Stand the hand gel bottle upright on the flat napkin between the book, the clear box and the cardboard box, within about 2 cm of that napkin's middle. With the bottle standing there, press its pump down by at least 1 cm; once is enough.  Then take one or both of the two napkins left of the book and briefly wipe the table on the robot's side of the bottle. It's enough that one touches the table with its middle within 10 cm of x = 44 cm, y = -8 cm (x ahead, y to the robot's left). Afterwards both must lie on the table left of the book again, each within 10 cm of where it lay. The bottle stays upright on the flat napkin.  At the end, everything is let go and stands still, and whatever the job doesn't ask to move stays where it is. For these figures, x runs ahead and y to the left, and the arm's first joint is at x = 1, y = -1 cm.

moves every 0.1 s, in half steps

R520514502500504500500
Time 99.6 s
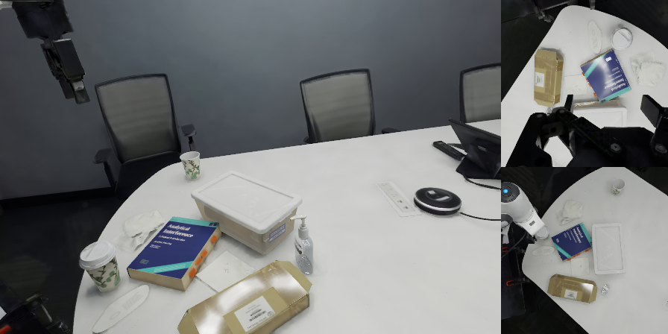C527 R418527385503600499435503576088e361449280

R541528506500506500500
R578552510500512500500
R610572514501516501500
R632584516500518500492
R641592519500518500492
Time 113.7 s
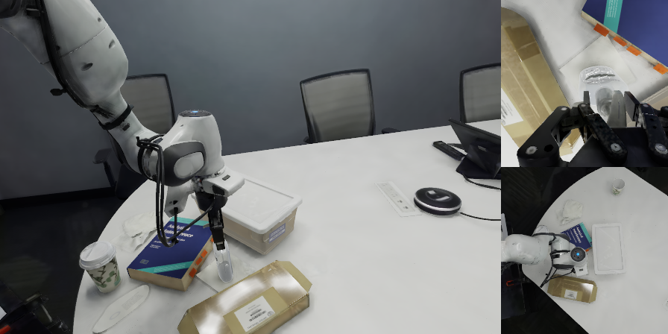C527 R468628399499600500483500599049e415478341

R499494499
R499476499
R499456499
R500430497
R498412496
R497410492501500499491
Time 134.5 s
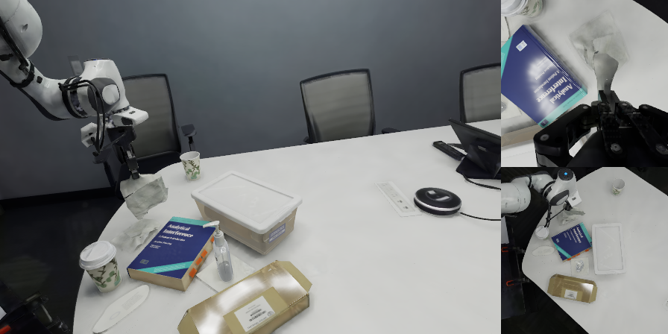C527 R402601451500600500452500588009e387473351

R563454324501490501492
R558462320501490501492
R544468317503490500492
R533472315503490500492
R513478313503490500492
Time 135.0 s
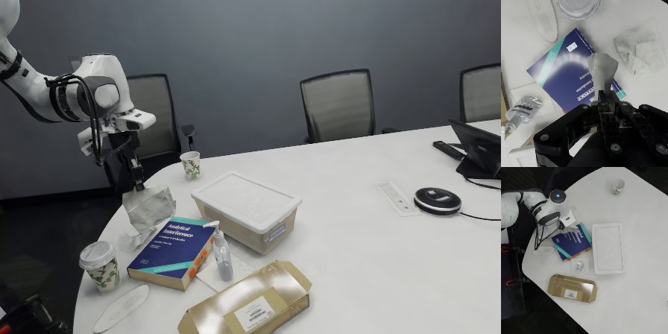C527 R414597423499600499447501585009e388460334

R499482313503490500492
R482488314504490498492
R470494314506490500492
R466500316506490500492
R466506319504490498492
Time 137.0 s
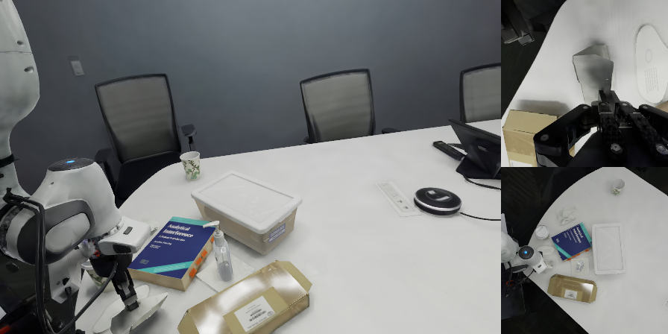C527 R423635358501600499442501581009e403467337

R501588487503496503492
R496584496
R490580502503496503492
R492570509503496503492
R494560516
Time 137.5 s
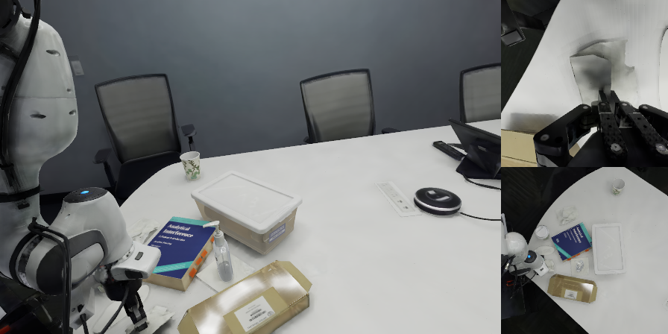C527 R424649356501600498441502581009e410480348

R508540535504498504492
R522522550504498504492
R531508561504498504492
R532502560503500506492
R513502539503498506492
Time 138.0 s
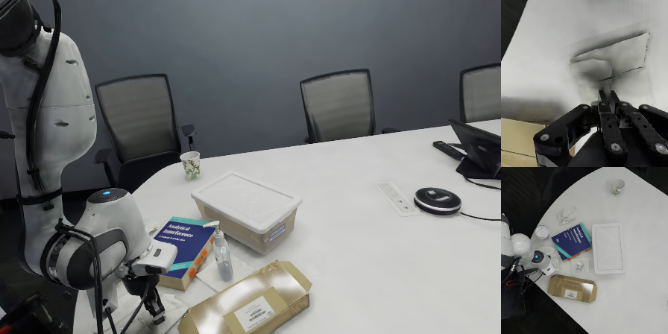C527 R432652364503600500441502581009e413485349

R492500517502498507492
R460502485502496507492
R436502463500496508492
R423502450500496508492
R416500444502496507492
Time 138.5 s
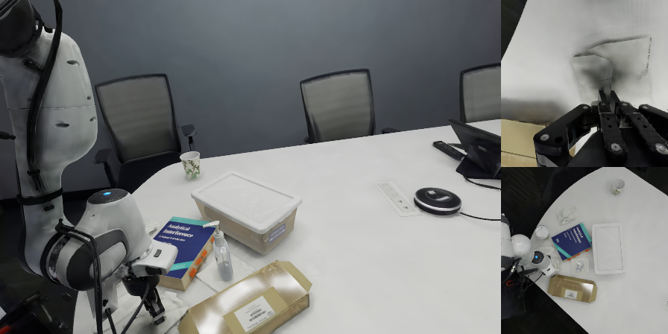C527 R430653362502600500441501581009e413485349

R436500463500496506492
R463500484
R495498514
R517498535
R526500543
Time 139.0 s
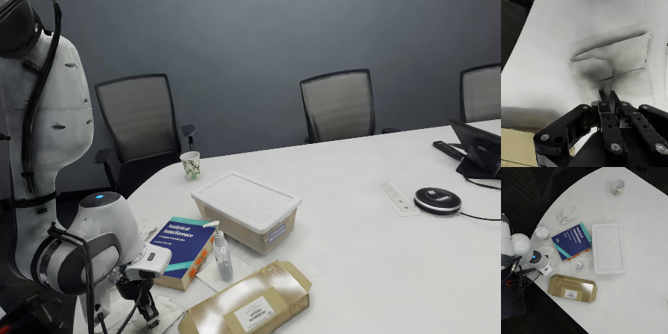C527 R429653362502600500440501580009e413485350

R529500546
R515498533502500507492
R501498520502498507492
R489498509502498507492
R480498504502498507492
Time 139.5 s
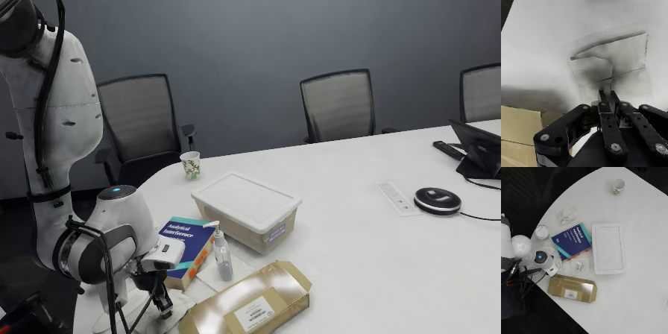C527 R435653367503600500441501581009e414485349

R476500502499498507492
R476500502499496507492
R479498502500498506492
R480498501
R482498499
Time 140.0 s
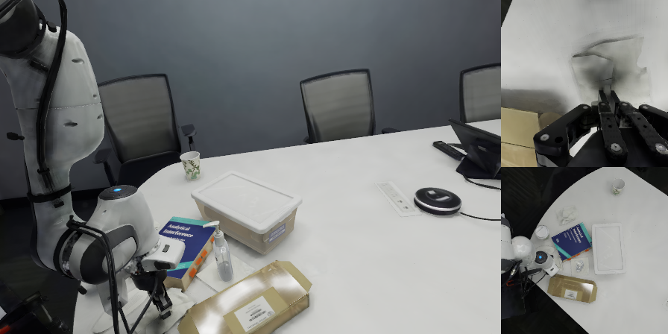C527 R434653367501600501440500580009e415485348

R483498501
R484498499
R486498498
R487498496
R487498496
R490498496
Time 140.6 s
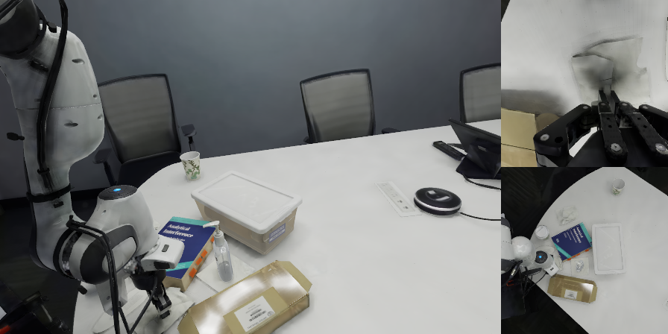C527 R433653368501600501440500580009e415485347

R490498496
R490498496
R490472496
R490448496
R491404495
R496362496
R500330494
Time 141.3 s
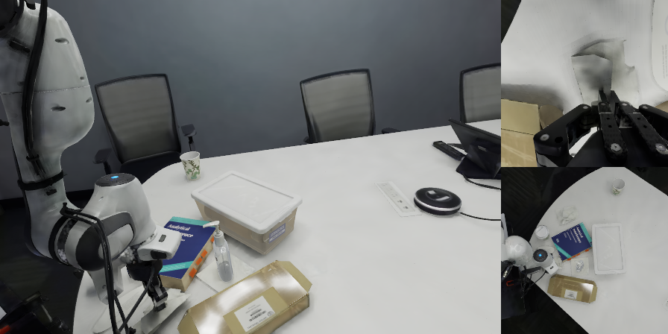C527 R432644368499600500439500580009e412477341

R500312492
R497306489501506499492
R495308485501506499492
R490314496503506497492
R483322512503506497492
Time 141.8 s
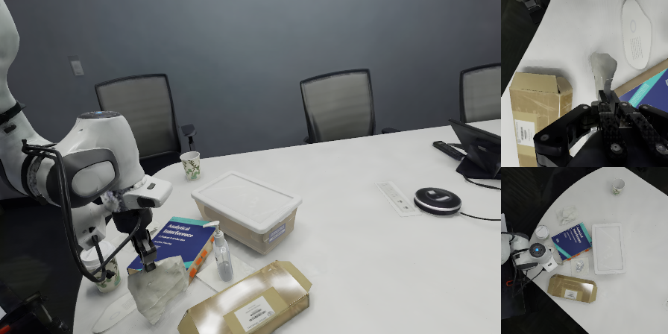C527 R433614370499600499442500582009e398456319

R469350548503506497492
R459374579504508498492
R452416611504508498492
R448448635504510501492
R448472651503510503492
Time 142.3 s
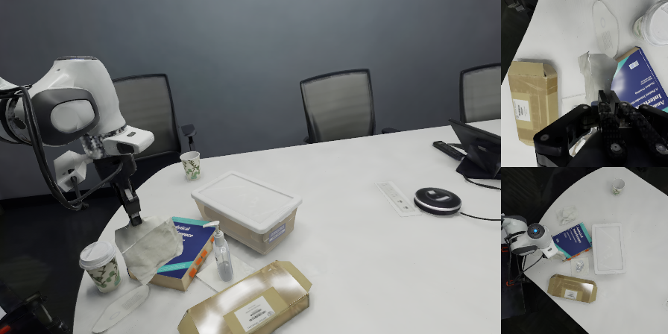C527 R426594385501600500444501583009e384450311

R449488658502512504492
R452500663502512504492
R455510666500510503492
R454518664500510503492
R451522665500510503492
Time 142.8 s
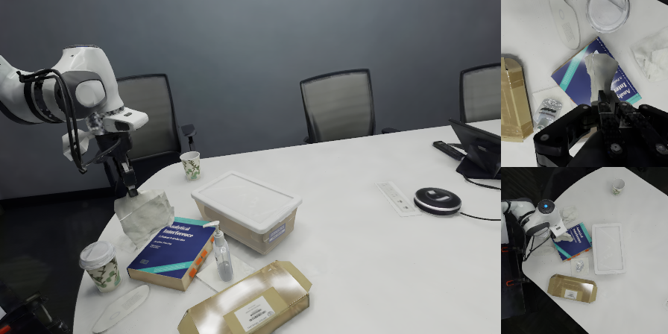C527 R416592412501600500449500586009e389454323

R447528663500510503492
R444534663500510503492
R440538662500510503492
R440542662500510503492
R441562652500508500492
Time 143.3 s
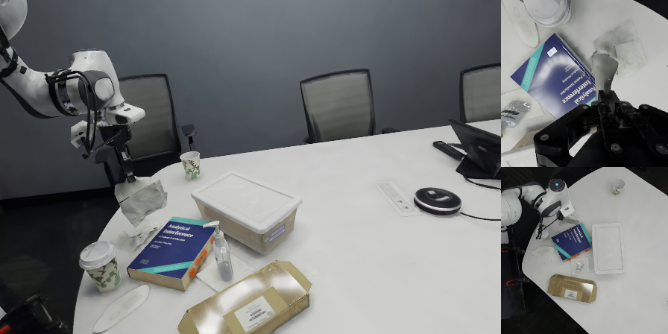C527 R404595438499600501453499588009e393465340

R443582644500506500492
R447610622
R449632608
R449630600
R447620601
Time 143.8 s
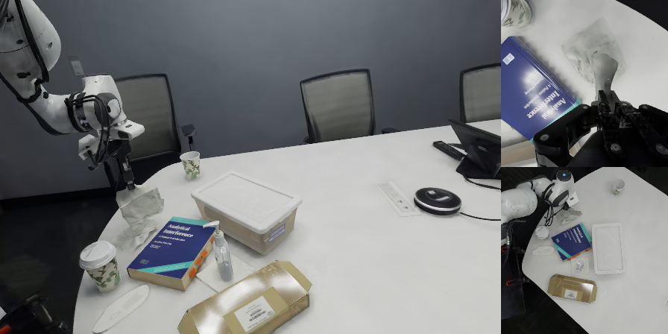C527 R393613455498600499454500589009e393482357

R440600608
R435584611
R436582607
R440586600
R452596587
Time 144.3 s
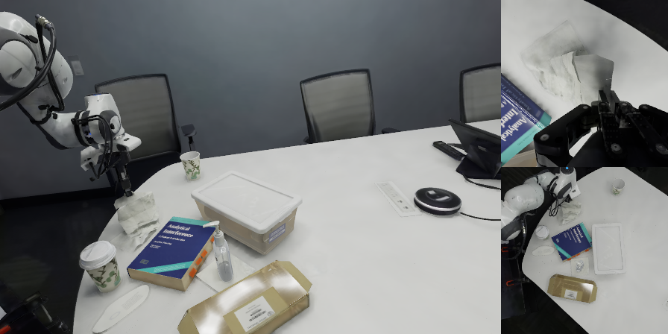C527 R381627471498600500454499589009e388501369

R462606574
R472606559
R481602547
R487592537
R490582532
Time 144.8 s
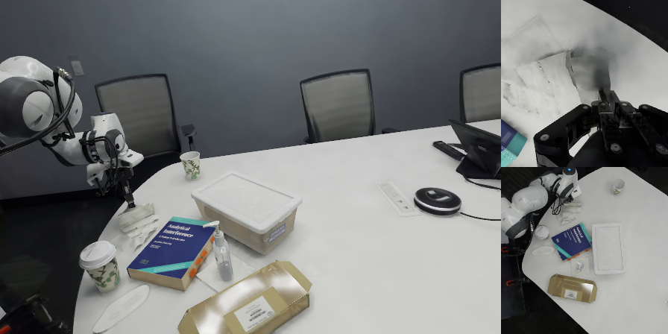C527 R377644477498600499455500589009e384519374

R492570526
R492564523
R491544519
R492528517
R491514516
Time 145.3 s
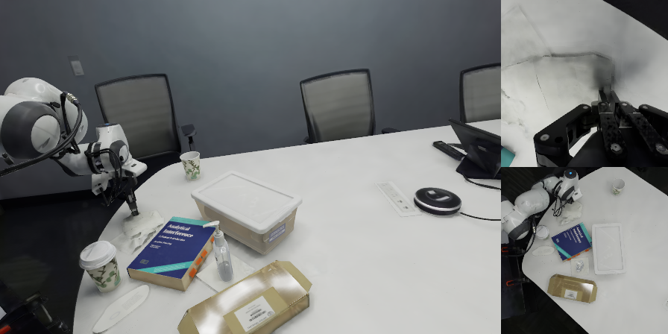C527 R377653478498600500456499590009e382529375

R491508513
R490506510
R490508507
R489508506
R492508503
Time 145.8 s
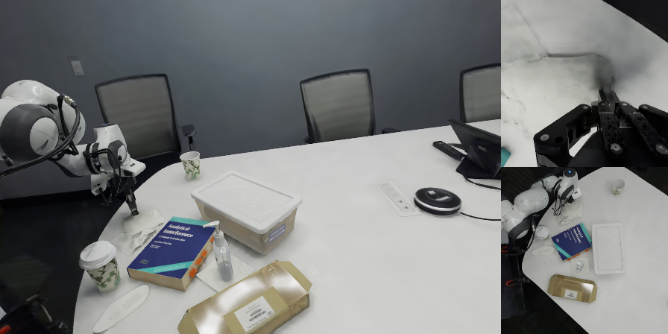C527 R376653479500600500454500589009e381530375

R497506503
hold
hold
hold
hold
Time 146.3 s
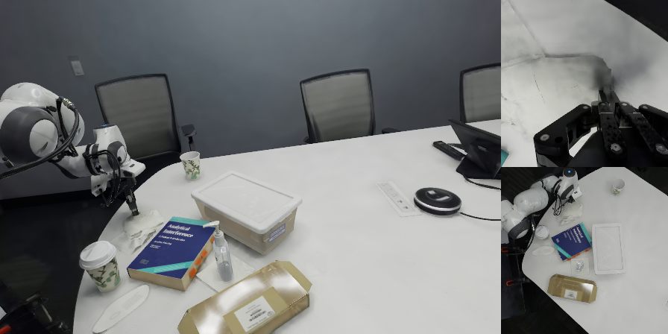C527 R376654480500600501455500589009e380532375

R497498497
hold
hold
hold
hold
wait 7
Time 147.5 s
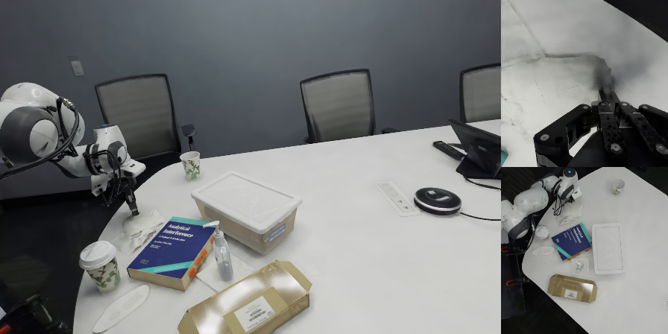C527 R376654480500600501455499589009e380532375

R497498497499500501528
R497498497500500500528
R499498499500500500526
R499498499500500500517
R499498499500500500508
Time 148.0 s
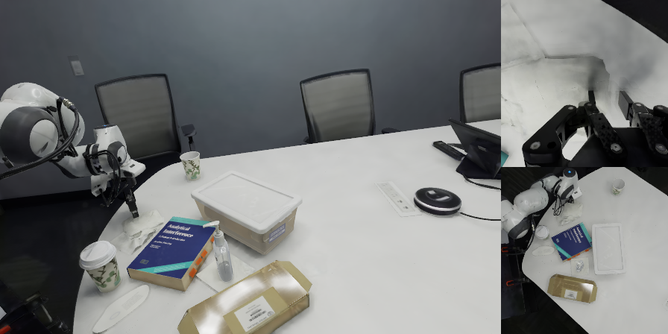C527 R376654480500600500455500589037e380531375

hold
hold
hold
hold
hold
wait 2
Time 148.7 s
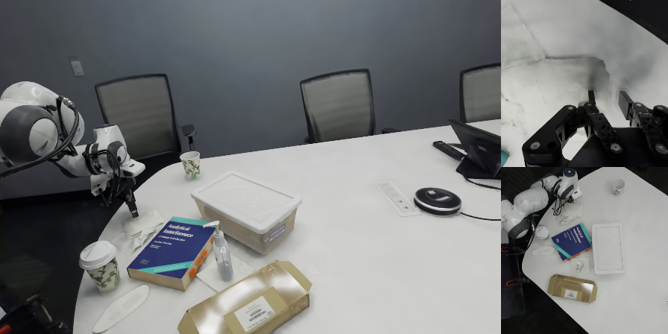C527 R376654480500600500454500589037e380530375

R501478501
R501458501
R503420500
R503390494
R506368481
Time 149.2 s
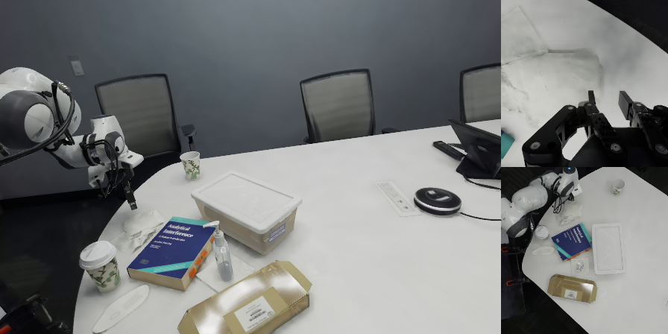C527 R376643481500600502454498589037e381522374

R510358468
R514364453
R516374444
R513404444
R510428452
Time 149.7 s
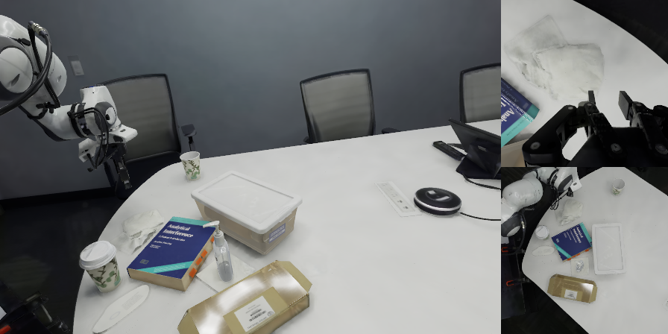C527 R379620477500600502454499589037e384501370

R503460465
R499484477
R497496489
R497502497
hold
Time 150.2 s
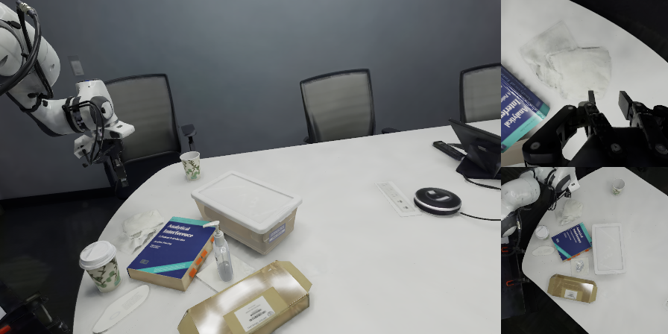C527 R380616472500600500454500589037e384495367

R499500507
R499498507
R499498507
R500498508
R502498507
R502500507
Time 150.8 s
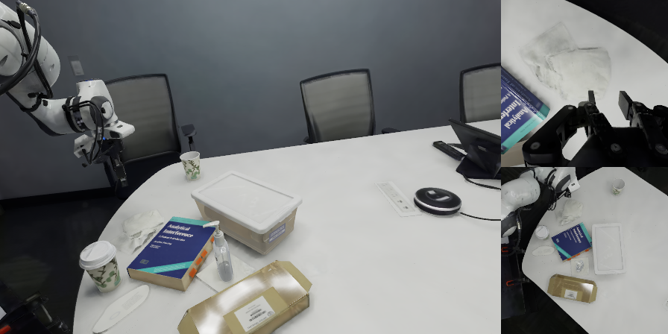C527 R379616473500600500454500589037e384495367

R500500506
R500502506
R500502503
hold
R499504501
R499504501
R499504501
R499504501
R499504501
R499504501
R499504501
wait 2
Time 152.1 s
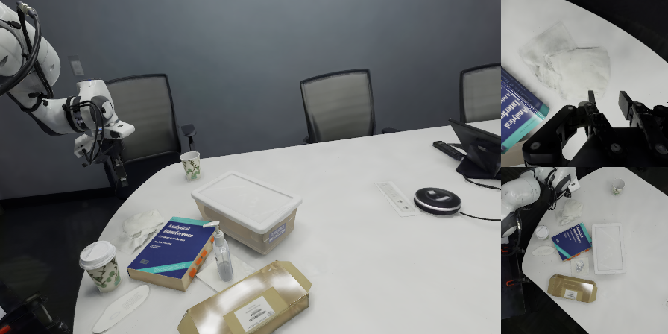C527 R380616473500600500455500589037e384495367

hold
hold
hold
hold
hold
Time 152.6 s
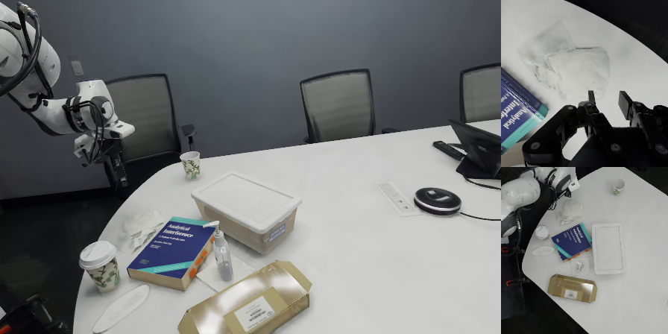C527 R379616473500600500455500589037e384495367

hold
hold
hold
hold
hold
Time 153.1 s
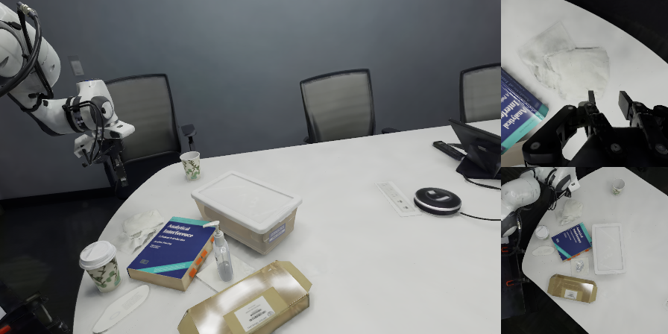C527 R379616473500600500455500589037e384495367

hold
hold
hold
hold
hold
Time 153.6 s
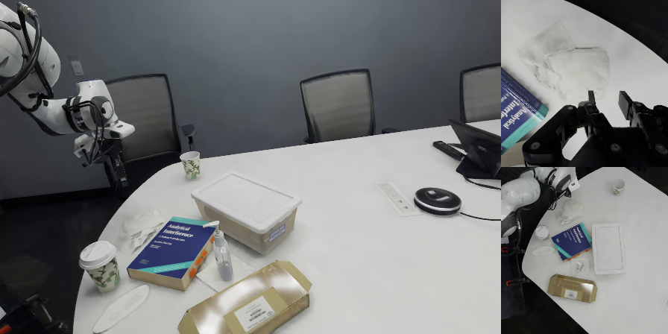C527 R379616473500600500455500589037e384495367

done
